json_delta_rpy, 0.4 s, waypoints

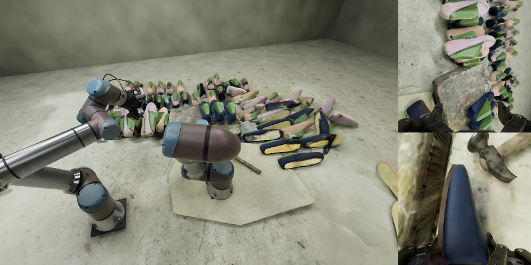R 278 -307 -42, 21 -17 -96, -98 0 -21, 68. L 372 41 307, 47 -45 -76, 74 -26 62, 88. Camera -480 -52 890, 70 -19 -69, -26 -97 0

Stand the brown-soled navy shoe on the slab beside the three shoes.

{"right": {"position": {"x": 0.2, "y": 18.2, "z": 119.6}, "rotation": {"roll": 3.9, "pitch": 16.0, "yaw": -4.2}, "grip": 0.33}, "left": {"position": {"x": 0.0, "y": 0.1, "z": 0.0}}}
